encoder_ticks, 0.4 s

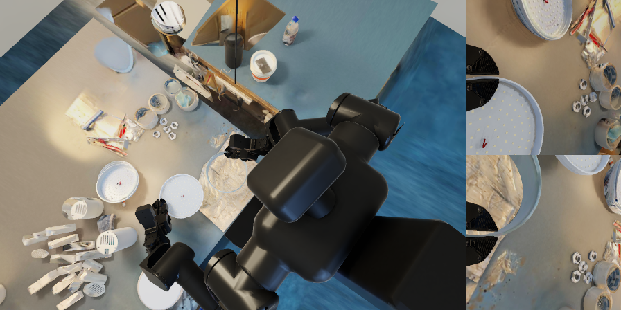R joints 16 -35 34 -137 -36 56 -28, 276 -52 97, 54 34 -77, 54 -84 1, 5. L joints 26 24 11 -131 -6 53 -45, 353 279 121, 54 -36 -76, -56 -83 0, 4. Camera 119 109 1140, 13 -16 -98, -78 -63 0
2225,1644,2437,486,1640,2683,1727,5,2339,2323,2176,559,1977,2648,1540,4

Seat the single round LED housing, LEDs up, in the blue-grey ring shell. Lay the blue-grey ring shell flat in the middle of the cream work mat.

2189,1672,2532,547,1720,2660,1775,0,2339,2323,2176,559,1977,2648,1540,0
